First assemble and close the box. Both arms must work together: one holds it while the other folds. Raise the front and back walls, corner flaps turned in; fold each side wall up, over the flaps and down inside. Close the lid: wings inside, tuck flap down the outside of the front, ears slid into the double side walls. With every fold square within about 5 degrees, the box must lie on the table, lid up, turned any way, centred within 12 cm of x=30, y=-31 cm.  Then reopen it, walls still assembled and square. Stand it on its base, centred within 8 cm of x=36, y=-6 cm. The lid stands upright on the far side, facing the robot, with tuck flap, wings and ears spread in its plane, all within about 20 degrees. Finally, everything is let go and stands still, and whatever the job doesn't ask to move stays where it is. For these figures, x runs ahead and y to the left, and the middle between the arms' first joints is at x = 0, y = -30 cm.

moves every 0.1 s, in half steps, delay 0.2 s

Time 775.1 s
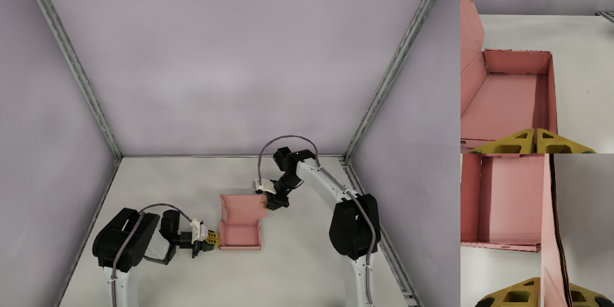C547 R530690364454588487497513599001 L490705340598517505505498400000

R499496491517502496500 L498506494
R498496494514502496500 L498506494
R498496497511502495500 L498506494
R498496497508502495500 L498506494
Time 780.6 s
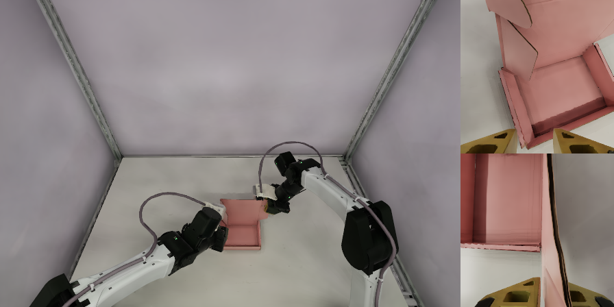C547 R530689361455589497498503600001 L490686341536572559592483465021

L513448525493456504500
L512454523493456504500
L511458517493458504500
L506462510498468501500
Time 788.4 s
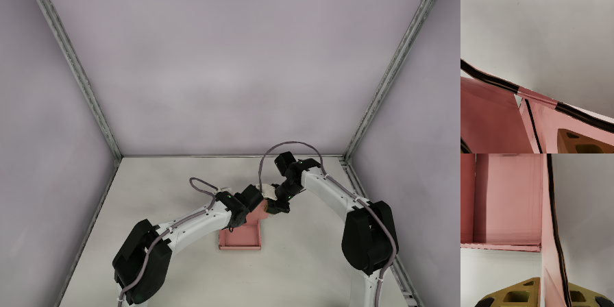C547 R530689361454589497498503600001 L493692356484586548596501529025

L503490498501502497494
L503490498501502497494
L503490498501502497494
L502490499501502497494
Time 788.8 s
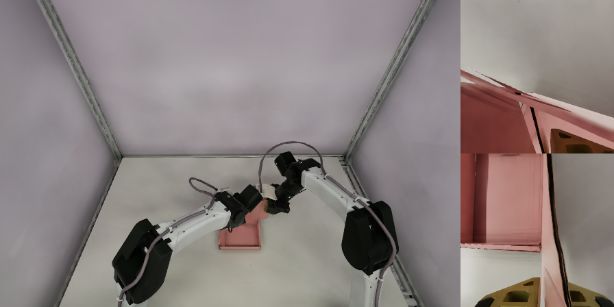C547 R530689361454589497498503600001 L493693356484586548596502529016

L503490498502500496495
L503490498
L502490499
L502488499
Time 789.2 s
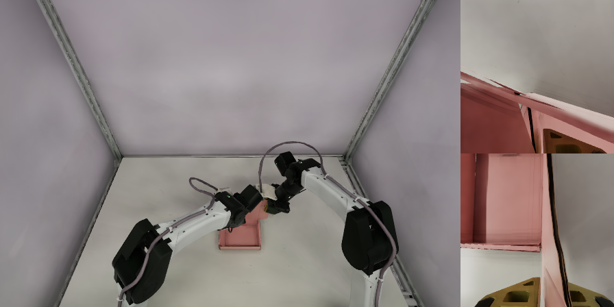C547 R530689361454589497498503600001 L493693356484586548596502529008

L502488499
L503488498
L499488498500508496500
L496486498500514496500
L494484499500526496500
L497472502503532493500
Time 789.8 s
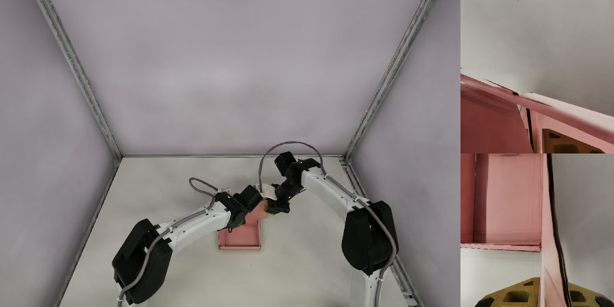C547 R530689361454589497498503600001 L493694356484586548596502528007

L496468500502544492500
L499466503502550492500
L502466506502556492500
L507464507503560491500
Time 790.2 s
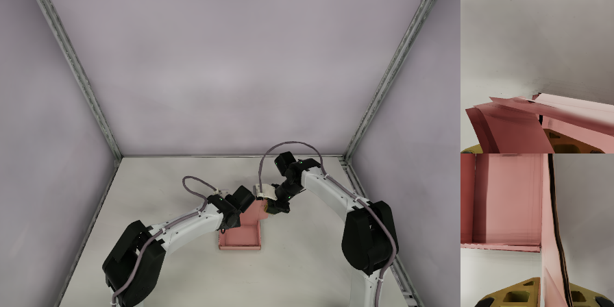C547 R530689361454589497498503600001 L489695356490588547599504513007

L508464509503562491500
L510462508503562491500
L510462508505562490500
L512462504505562490500
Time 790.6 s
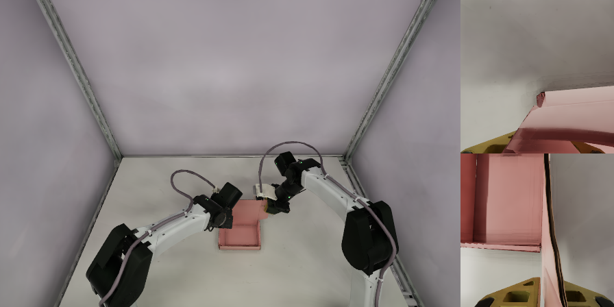C547 R530689361454589497498503600001 L487695357503589545599503487007

L512462504505564490500
L514462503505564490500
L514464503507564488500
L514464500507564488500
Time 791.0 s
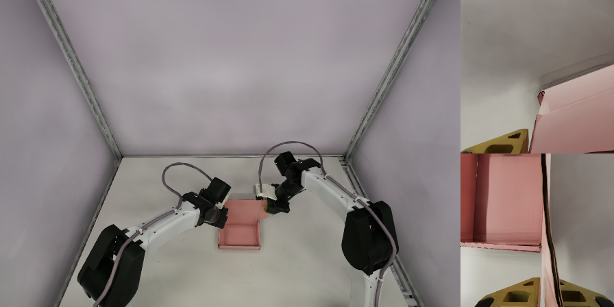C547 R530689361454589497498503600001 L486695358516590540592501461007

L513464499506564491500
L514464500506564491500
L514464500505564490500
L515464502503564491500
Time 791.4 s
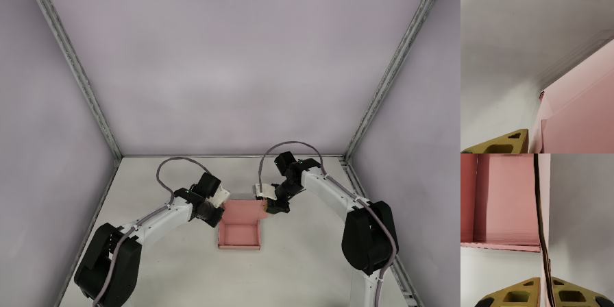C547 R530689361454589497498502600001 L485695359526590535580500440007

L517470501501566490500
L519478497497566492500
L518484491496566493500
L517482489496566493500
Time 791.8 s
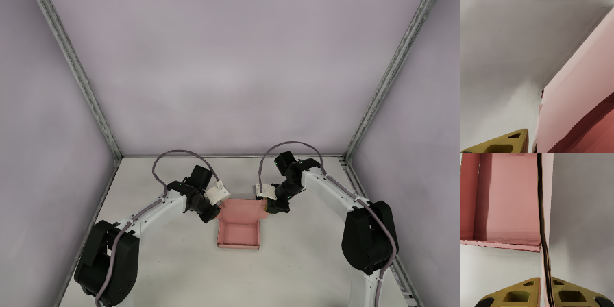C547 R530689361454589497498502600001 L484692362535589529561501421007

L516482488496564493500
L515482486495560492500
L514482484493556493500
L513482482493552493500
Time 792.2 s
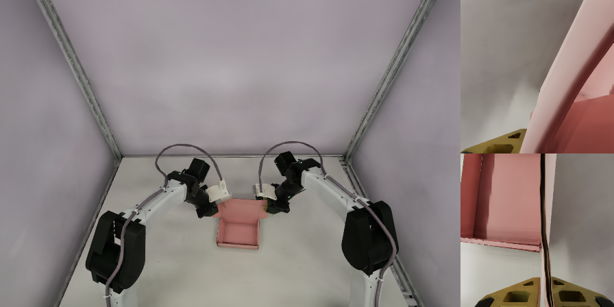C547 R530689361454589497498502600001 L484692364540590517536501407007

L513484480493546493500
L512484478492542491500
L512484478492534491500
L511482481492526491500
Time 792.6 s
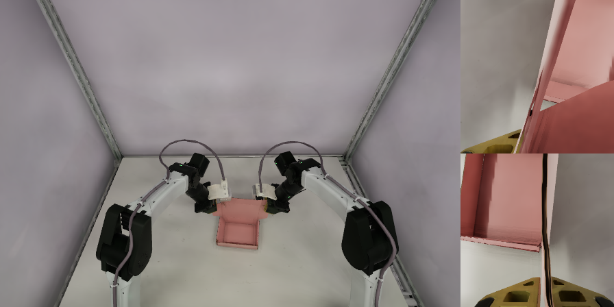C547 R530689361454589497498502600001 L485692365542590507511502401007

L510482479491518489495
L513482480491512489495
L514482481491508489500
L515482486492504491500
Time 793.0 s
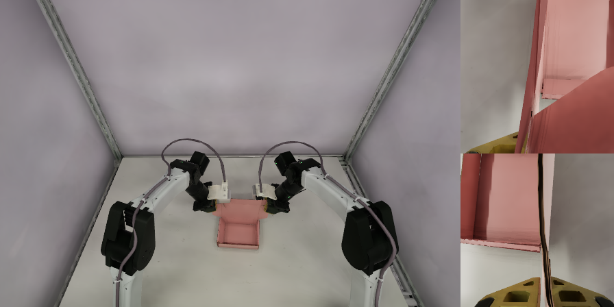C547 R530689362454589497498502600001 L484692365542591501500502400002

L514482489494504490500
L514482489494504490500
L514482489494504490500
L514482489494502490500
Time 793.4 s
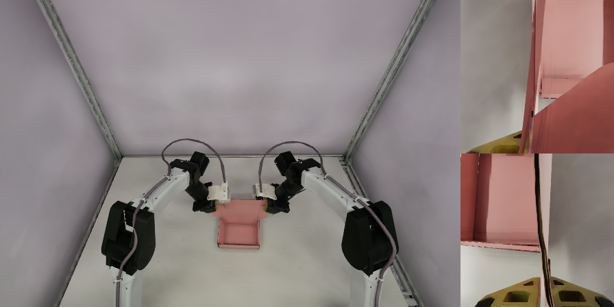C547 R530689362454589497498502600001 L484692364542591500498500400001

L514482489494502490500
L514482489494502490500
L512482490494502490500
L514482489494502490500
L514482489494502490500
L514482489494502490500
L512482490494502490500
L514482489494502490500
L513482491495502492500
L513482491495502492500
L513484491495502492500
L513484491496502491500
L513484491496502491500
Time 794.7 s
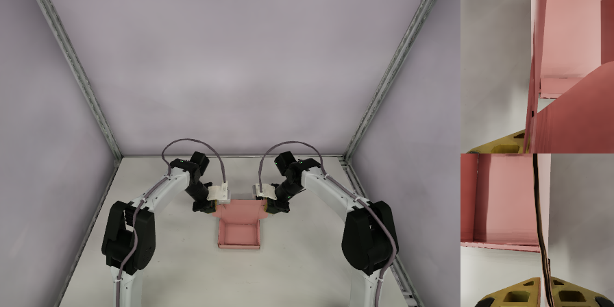C547 R530689362454589497498502600001 L484692364542591499498500400001

L513484491496502491500
L513484491496502491500
L513484491496502491500
L513484491496502491500
L513484494496502491500
L513484494496502491500
L512484497499502491500
L513486499499500491500
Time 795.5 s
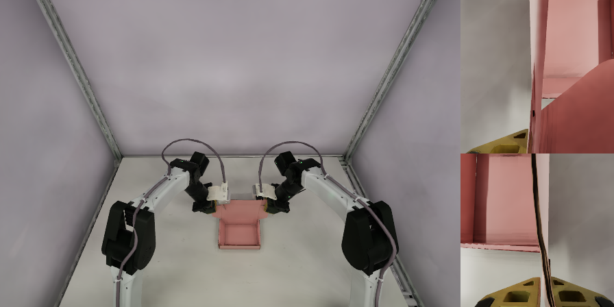C547 R530689362454589497498502600001 L484692363543590498498499400001

L513488499499500491500
L513488499499500491500
L507496500500500496508
L501502502500500500508
L501502502500500500518
L498504504501500502514
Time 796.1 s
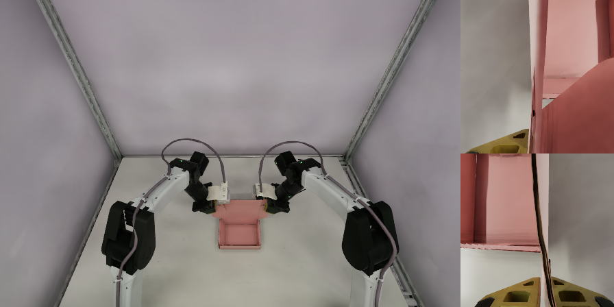C547 R530689362454589498498502600001 L485692363544590497497498400004

L497504502501500502507
L497504502
L497504502
L497506502
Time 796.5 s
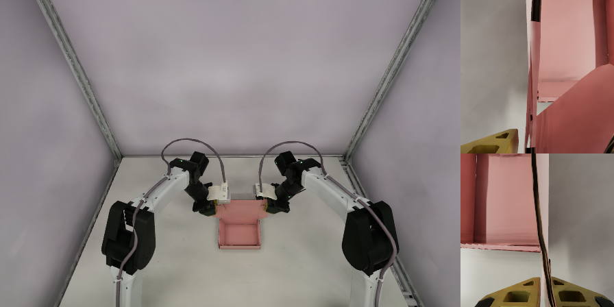C547 R530689362454589498498502600001 L485692362545589497497498400020

L488490503
L479472504
L470452505
L463438502
L469452492498484504507
L476470482495470503506
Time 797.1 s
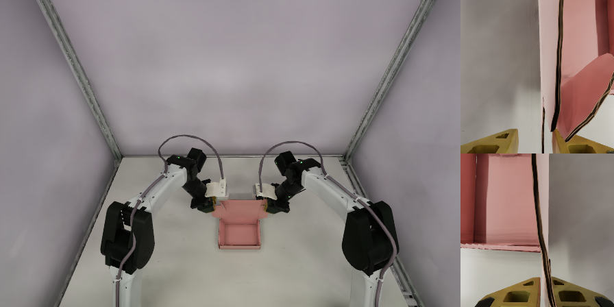C547 R530689362454589498498502600001 L483687365545589499497500400020

L483478473493458504506
L483468478499448503500
L486460490507444503500
L486460497510440505500
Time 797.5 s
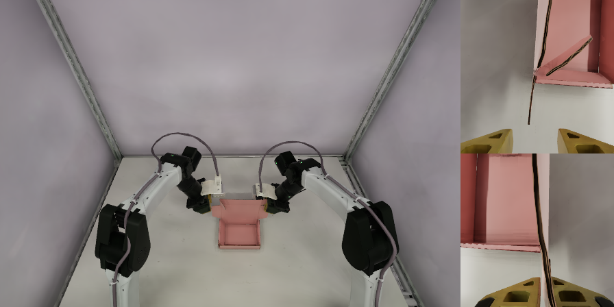C547 R530689362454589498498502600001 L480685361545589498509494401027

L491462497510440505500
L496466493510440505500
L498466494510438505506
L500466493510436505506
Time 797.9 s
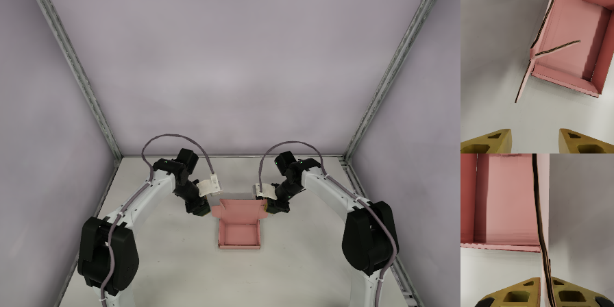C547 R530689362454589498498502600001 L478680358543590509533493406028

L504466495512436504506
L506468494512436504500
L507470496514434503500
L509470499514432503500
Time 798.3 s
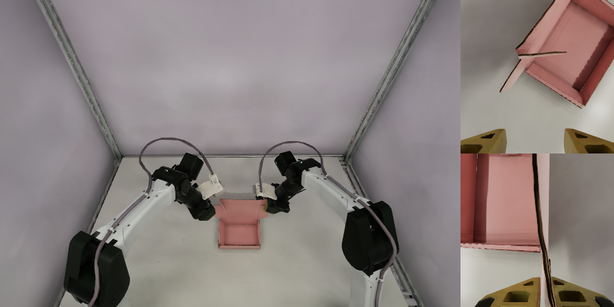C547 R530689362454589498498502600001 L480677354538591518556494417035

L508472502514432503500
L510472505515432502500
L510474508517430504506
L508474509518430503506
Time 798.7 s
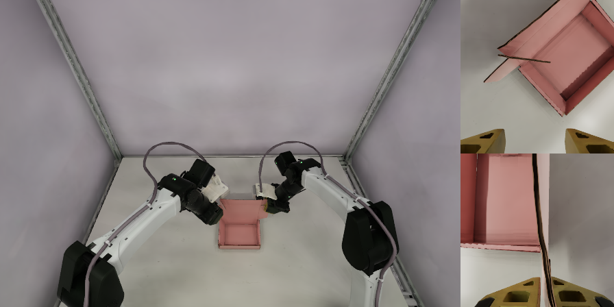C547 R530689362454589497498502600001 L485675350530592526575494434036

L507472515518430503506
L505470518517434501500
L499470524517444501500
L498478523515446502500
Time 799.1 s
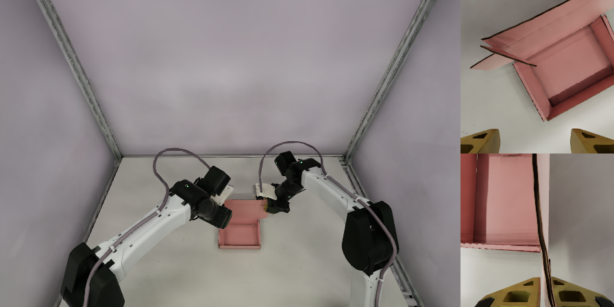C547 R530689362454589497498502600001 L489675347521592533589496455043

L496490519512446507500
L496494517512452507500
L496492517512448507500
L492490517512444507500
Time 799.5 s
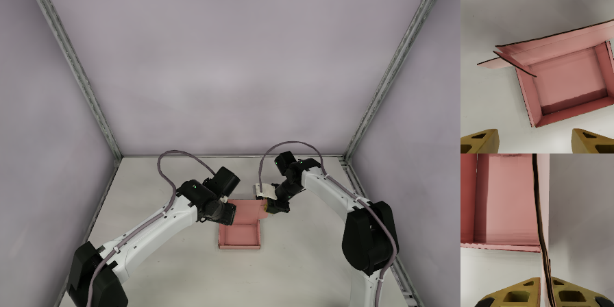C547 R530689362454589497498502600001 L492673348515591539596495474044

L490488518513454509500
L486490516513466509500
L480490513513478509500
L481488515513484509500
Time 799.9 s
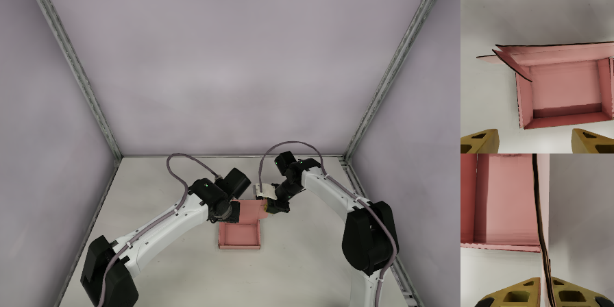C547 R530689362454589497498502600001 L493673348507591540600496492044

L485488514514488507500
L485488514514488507500
L486488516514490507500
L488488515514490507500
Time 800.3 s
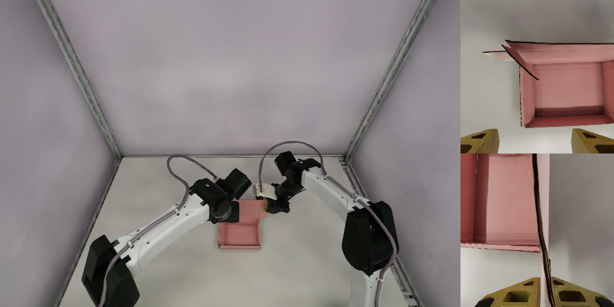C547 R530689362454589497498502600001 L493673348505591540600496496044

L488488515513490509500
L488488515513490509500
L488488515513490509500
L488488515514492507500
L488488515514492507500
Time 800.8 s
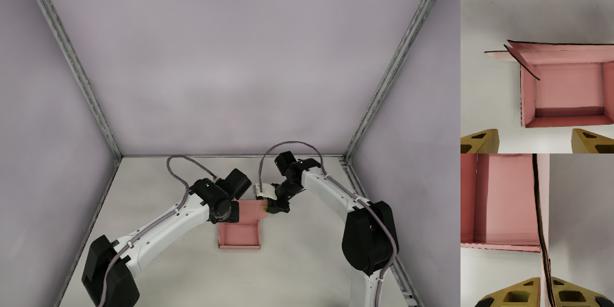C547 R530689362454589497498502600001 L493673348505591540600496497044

L488488515514492507500
L488488515513492509500
L488488515514492507500
L488488515514492507500
L488488515514492507500
L488488515514492507500
L488488515514492507500
L490490514512492507500
L491490513510494505500
L495492510508494505500
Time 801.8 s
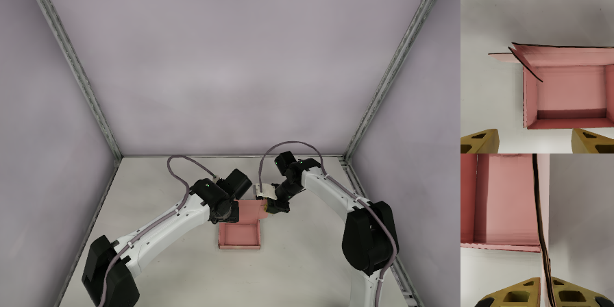C547 R530689362454589497498502600001 L492673349503591542600498498044

L495492508507496503500
L497494507506496501500
L497494507
L497494507
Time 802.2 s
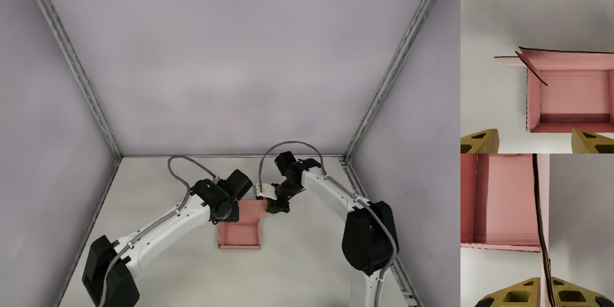C547 R530689362454589497498502600001 L491672349501590544600499500044

L499502513
L500508522
L500520526
L499530532
L500540533
L496548534
